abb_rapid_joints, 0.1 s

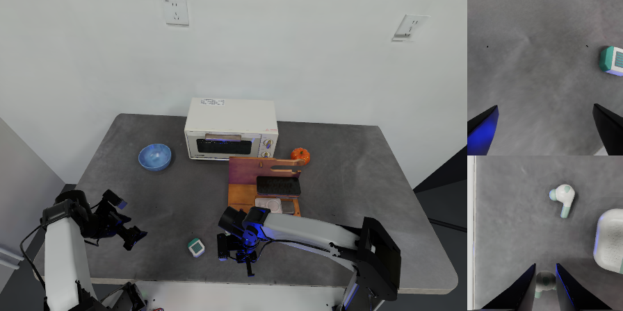R joints 61 104 73 -54 -2 -35, 157 -3 49, -1 8 -100, 99 13 0, 15. L joints 34 64 51 -72 33 65, 199 325 136, 36 -40 -84, -57 -81 14, 77. Camera -70 46 812, 64 -1 -77, 2 -100 3
T_ROB_R: MoveAbsJ [61.4,103.8,72.5,-54.4,-1.8,-35.4], vmax, fine, tool0;
T_ROB_R: g_MoveTo 15.2;
T_ROB_L: MoveAbsJ [33.9,63.5,51.2,-71.7,32.8,65.3], vmax, fine, tool0;
T_ROB_L: g_MoveTo 77.2;

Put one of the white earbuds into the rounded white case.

T_ROB_R: MoveAbsJ [60.0,103.5,73.2,-53.4,-2.2,-25.6], vmax, fine, tool0;
T_ROB_R: g_MoveTo 8.3;
T_ROB_L: g_MoveTo 78.4;
